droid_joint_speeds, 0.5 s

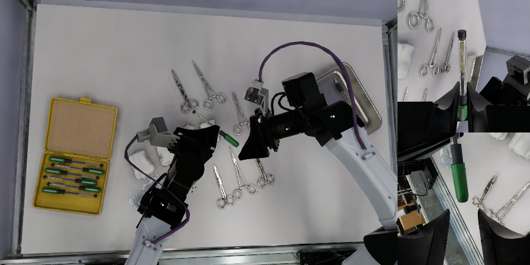R joints 24 124 105 -59 -53 -2, 329 -6 147, -22 78 -58, 44 -45 -78, 36. L joints -29 89 41 23 -5 -86, 382 76 150, 83 -35 -43, 35 -27 90, 7. Camera 303 199 850, 10 -13 -99, -1 -99 13

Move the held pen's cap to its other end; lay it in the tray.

[0.00, 0.02, 0.03, -0.02, 0.01, -0.01, 0.57, -0.01, 0.00, 0.01, 0.00, 0.00, 0.00, 1.00]
